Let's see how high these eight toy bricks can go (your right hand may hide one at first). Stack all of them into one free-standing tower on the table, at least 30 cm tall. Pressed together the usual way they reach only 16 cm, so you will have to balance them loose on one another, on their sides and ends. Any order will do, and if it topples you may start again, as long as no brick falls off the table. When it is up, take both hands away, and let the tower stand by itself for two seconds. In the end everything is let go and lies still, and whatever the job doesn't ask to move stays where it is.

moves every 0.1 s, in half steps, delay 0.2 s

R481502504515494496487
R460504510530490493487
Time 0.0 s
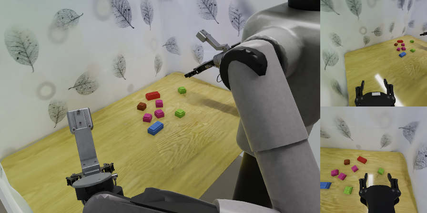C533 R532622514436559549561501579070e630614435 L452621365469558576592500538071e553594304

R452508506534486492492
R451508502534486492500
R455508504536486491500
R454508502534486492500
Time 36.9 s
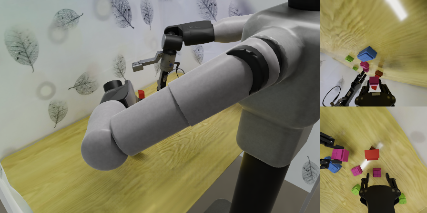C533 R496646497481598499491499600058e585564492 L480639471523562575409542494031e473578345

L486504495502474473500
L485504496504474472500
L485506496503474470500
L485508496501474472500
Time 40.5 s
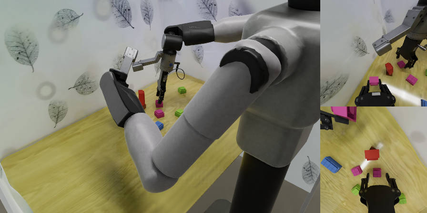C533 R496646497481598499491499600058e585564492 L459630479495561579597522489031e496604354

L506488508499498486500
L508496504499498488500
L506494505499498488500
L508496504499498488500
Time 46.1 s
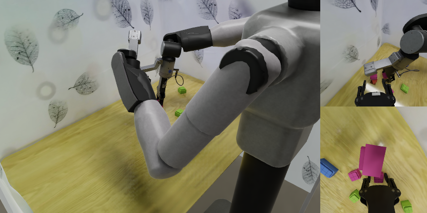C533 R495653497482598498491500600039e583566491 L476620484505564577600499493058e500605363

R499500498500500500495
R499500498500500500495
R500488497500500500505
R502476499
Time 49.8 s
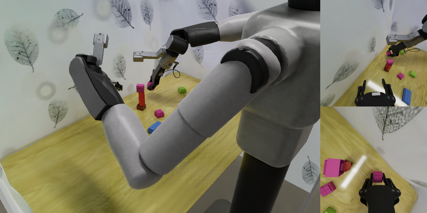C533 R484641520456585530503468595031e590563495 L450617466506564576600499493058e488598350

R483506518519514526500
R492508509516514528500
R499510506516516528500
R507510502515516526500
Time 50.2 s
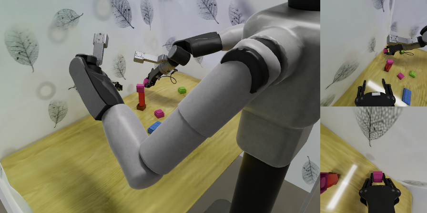C533 R480640526444567549522455586031e593572492 L450617466506564576600499493058e488598350

R510508497513516528500
R517504492512516529500e529554475
R524504489509516528500e531554474
R531502484507516530500
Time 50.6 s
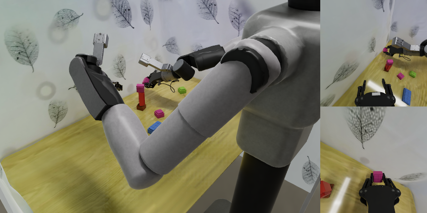C533 R481639528438547564542451577031e597580489 L450617466506564576600499493058e488598350

R533496480509514531500
R534490472507512532500
R539488468505510534500
R537482459504506535500
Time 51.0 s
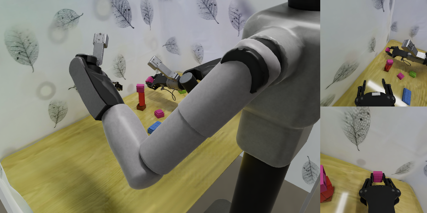C533 R486637525437529572558457569031e602588485 L450617466506564576600499493058e488598350

R535478453503506533500
R533474445501502534500
R530470440499500536500e535536466
R533470440499498536500e537540462
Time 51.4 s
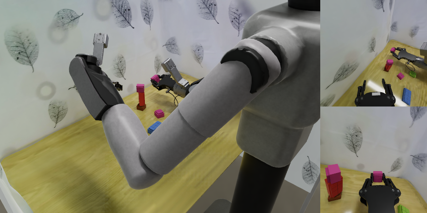C533 R493629516435506575572474564031e608594481 L450617466506564576600499493058e488598350

R535470441498498537500
R536466438498494534500
R536462438500492533500
R523482465499494518500e533522470
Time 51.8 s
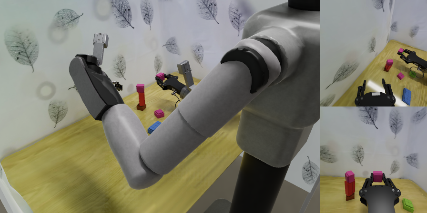C533 R499620503433487573574494567031e614600475 L450617466506564576600499493058e488598350

R509502488e521518474
R508506504
hold
hold
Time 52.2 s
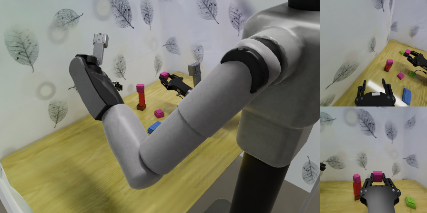C533 R501618499432482571573499569031e617602472 L450617466506564576600499493058e488598350

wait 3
R474500492
R446500485
R435498484499502498500e451526459
R439498486e455526454
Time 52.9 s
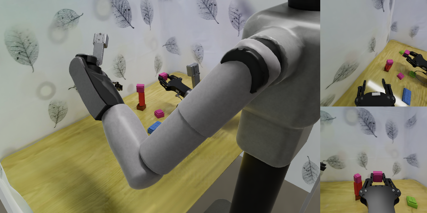C533 R499619498432482572573500569031e615603470 L450617466506564576600499493058e488598350

R448506487
R449506486
R452498489
R454496489e463510465
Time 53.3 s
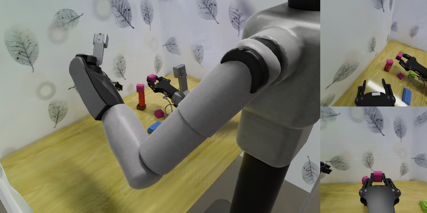C533 R487619495433483572573500568031e606607463 L450617466506564576600499493058e488598350

R461498492e471510465
R471506492
R481508494
R486506498
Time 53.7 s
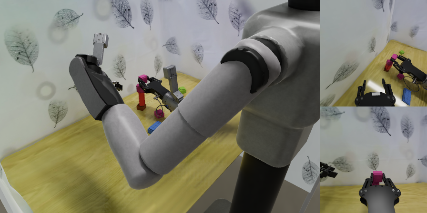C533 R478619492433483572573500568031e598608458 L450617466506564576600499493058e488598350

R493508500
R496508501
R497506500
R498504501
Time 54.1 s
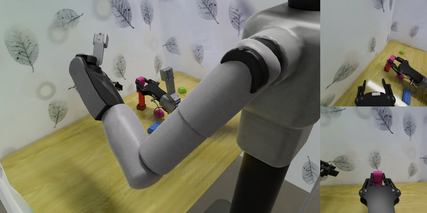C533 R476620492433483572574500568031e596608456 L450617466506564576600499493058e488598350

R500504500499500498507
R500504500
R500504500499500498514
R500504500
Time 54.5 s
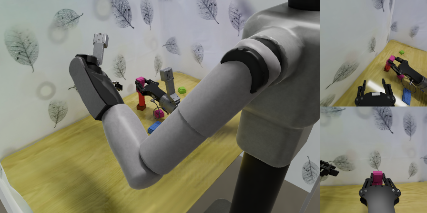C533 R476620492433483572574500568031e595608456 L450617466506564576600499493058e488598350

R503500498500500500511
R506496495
R515484486
R519476478e527512489
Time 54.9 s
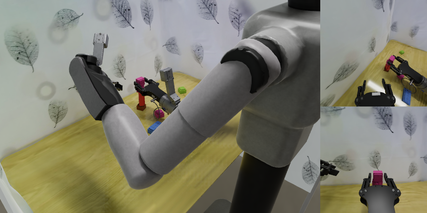C533 R476621491433484573574500568046e597609456 L450617466506564576600499493058e488598350

R529462465500500500512e541516484
R541454459498500501512
R528470474498500501508
R511492492
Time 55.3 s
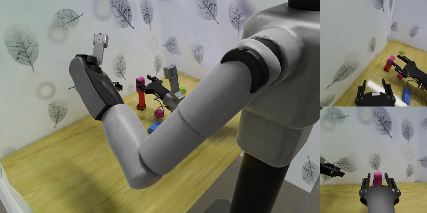C533 R481615486433484572573499568053e601610455 L450617466506564576600499493058e488598350

hold
hold
hold
hold
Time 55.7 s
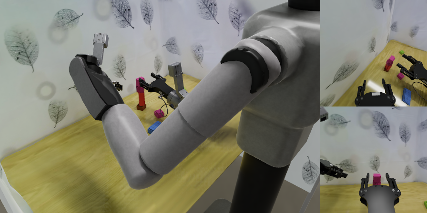C533 R483612484433484572573500568058e605611455 L450617466506564576600499493058e488598350

R521520494503496488500
R542542489505492474500
R537538492506492478500
R534534505505494476500e552498506
R538542514506494468500e556494511
R543548533506496465500
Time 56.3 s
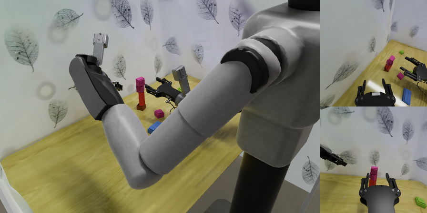C533 R490620483427493568568484571058e614610458 L450617466506564576600499493058e488598350

R535544543506496465500
R527536552506496465500
R518532557506496465500
R505526564503496465500
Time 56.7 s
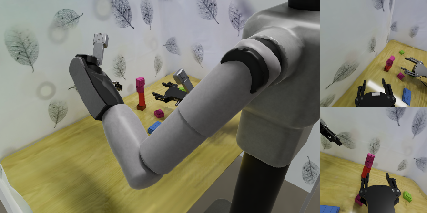C533 R496629489425509566560467572058e622608462 L450617466506564576600499493058e488598350

R498524567502496466500
R485514569500496467500
R476514568497494467500
R464504565496492468500
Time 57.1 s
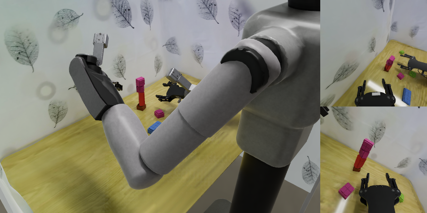C533 R498637500428528563546452574058e623603470 L450617466506564576600499493058e488598350

R461502562494492469500
R461494555491492472500e447472533
R462494549489492473500e444468532
R467490543489492476500
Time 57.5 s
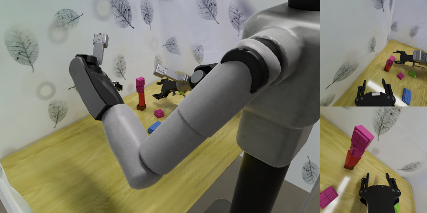C533 R492642511434550556528446580058e615597478 L450617466506564576600499493058e488598350

R472488539489490476500
R478488534489490476500
R485488534492492476500
R493490528493490478500
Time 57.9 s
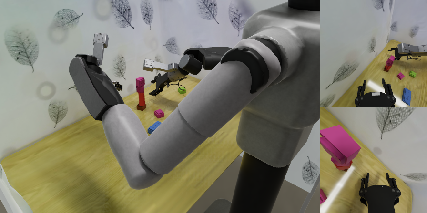C533 R487643518442568546511451586058e605590484 L450617466506564576600499493058e488598350

R499492526492490479500
R508492527490492477500
R512492526492492476500
R518490524493490478500
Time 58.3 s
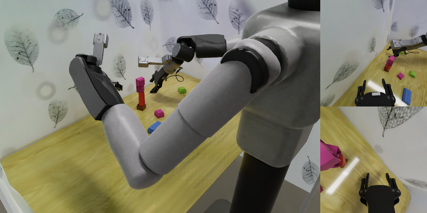C533 R488644522454582534495459591058e597578490 L450617466506564576600499493058e488598350

R526492521492492479500
R533492520492494479500
R537492519492494476500
R543490517492494476500
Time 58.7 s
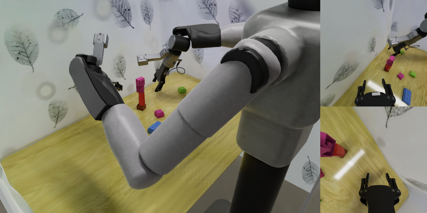C533 R494644525467591525483468593058e593568494 L450617466506564576600499493058e488598350

R546488515492494476500
R555488513490494477500
R561488514489494478500
R566488515487494480500
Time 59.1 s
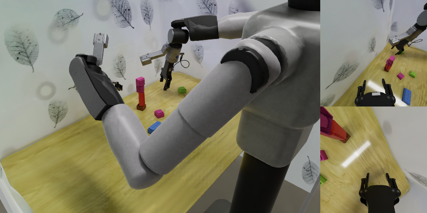C533 R503644526481597517475479594058e591561496 L450617466506564576600499493058e488598350

R562490516490494483500
R552490513493496488500
R533494510495498494500
R522504506495498496500
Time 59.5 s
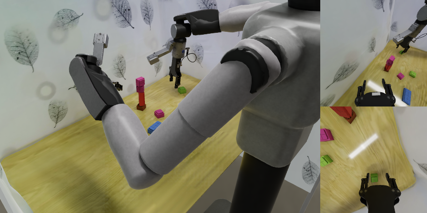C533 R515643527494600507468492594058e592555497 L450617466506564576600499493058e488598350

R521512504495498496500
R521514504498498497500
R520512503498498497500
R516510501e501492502
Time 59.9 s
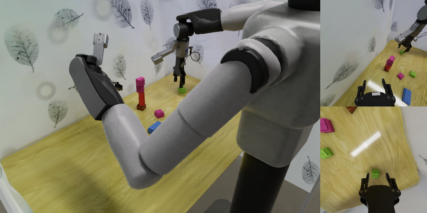C533 R521644528497600503467496594058e593554498 L450617466506564576600499493058e488598350

R513510500498498497500e498490501
R512506506
R510504503497498500500
R508506501
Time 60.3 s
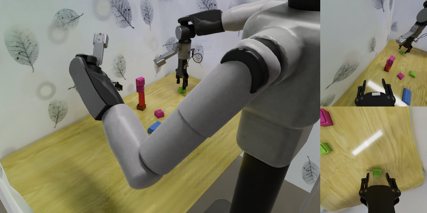C533 R524646528499600501465498594058e594553498 L450617466506564576600499493058e488598350

R508504501
R503502500
hold
hold
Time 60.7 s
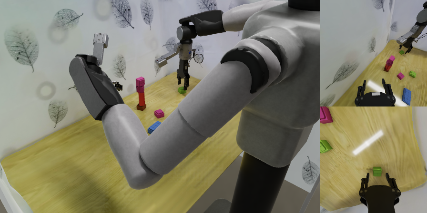C533 R525647528499600500465499594058e595554498 L450617466506564576600499493058e488598350

hold
L508502501498504501500e499498498
L530508510495510504500e494494502
L560518517489520506500e485486506
L587528519483528510500e477480510
L602540513477534513500e473474511
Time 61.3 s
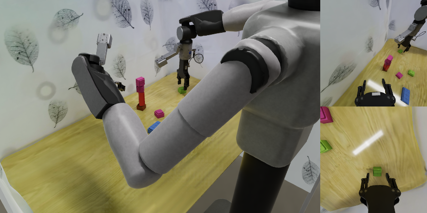C533 R525647528498600500465499594058e595554498 L454618467508566574599500488058e487597351

L611554501474538512500e470470513
L608564484471538515500e468466511
L599572465468538514500e470464510
L584572452468534514500e472466509
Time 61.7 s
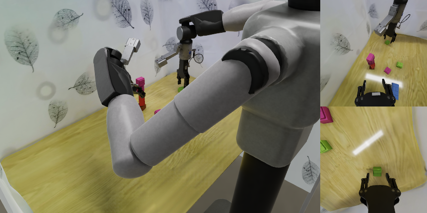C533 R525647528498600500465499594058e595554498 L475628469519578559593504465058e482592353

L564570442471528515500e476468505
L550562440474524512500e480472503
L531548449479518508500e484478502
L516526468486512505500e490486503
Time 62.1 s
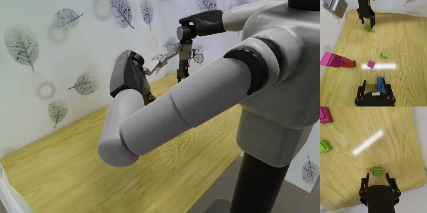C533 R525647528498600500465499594058e595554498 L492642459522591536583502444058e477586355

L505510486494504502500e496494501
L499502496
hold
hold
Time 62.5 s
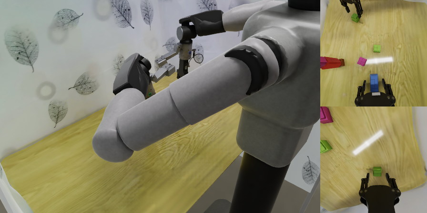C533 R525647528498600500465499594058e595554498 L495647454522594527579500438058e476583355

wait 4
L501512502
L501522502
L504526499
L506526501
L506526501
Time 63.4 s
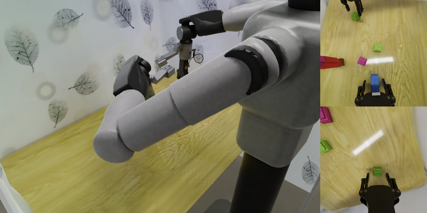C533 R525647528498600500465499594058e595554498 L494650454521594527579500439058e476584355

L506524501
L504514499500500500468
L504506499500500500468
L503502500500500500479
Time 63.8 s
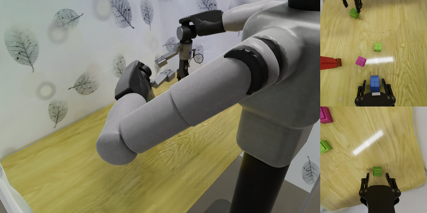C533 R525647528498600500465499594058e595554498 L495654454521594527579500439047e477586355

L503502500500500500495
L503502500500500500495
L503502500500500500495
L502490499500500500505
L500476497
L496456498e480472497
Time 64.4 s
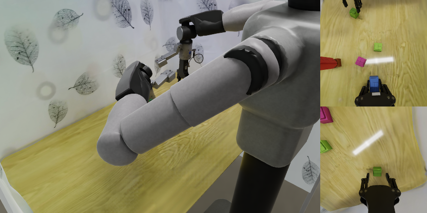C533 R525647528498600500465499594058e595554498 L495654454521594527579500439031e477585355

L493444500e476464498
L488462501
L496486501
hold
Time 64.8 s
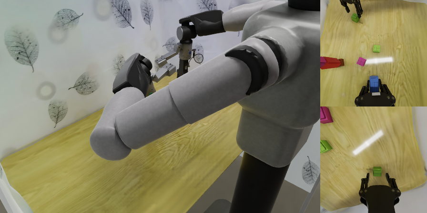C533 R525647528498600500465499594058e595554498 L495645454521594528579501439031e475582355

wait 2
L500482513513500490500
L501466527524502482500
L495466529529500478500
L493470528529498478500
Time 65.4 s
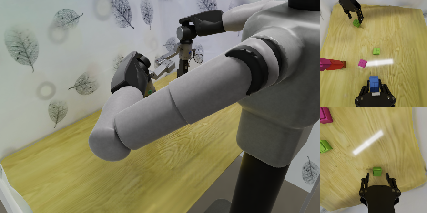C533 R525647528498600500465499594058e595554498 L496642457527589535578501437031e475582352

L493472523529498478500
L494472522529498478500
L493474520527496479500
L494474519527494479500
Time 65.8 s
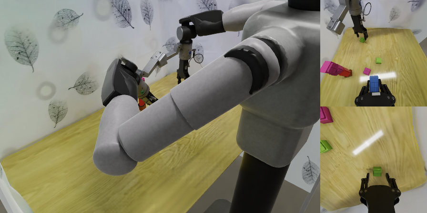C533 R525647528498600500465499594058e595554498 L496635462540576551578502437031e477585347

L496474518530494480500
L495476516530494480500
L495476514528494481500
L496474515528492481500
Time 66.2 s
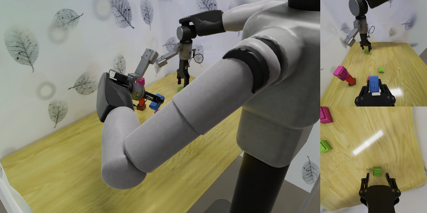C533 R525647528498600500465499594058e595554498 L496628467548556567580504440031e481589342

L500472513530492480500
L498474511530492480500
L497476510528490481500
L499474508528488481500
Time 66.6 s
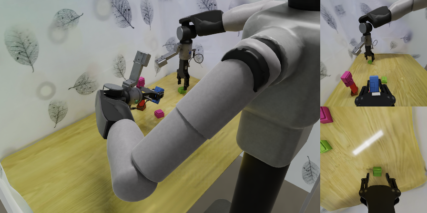C533 R525647528498600500465499594058e595554498 L496622470551533579583506444031e486593339

L500472507530488480500
L499474506528488481500
L499474506528488481500
L500472503528486481500
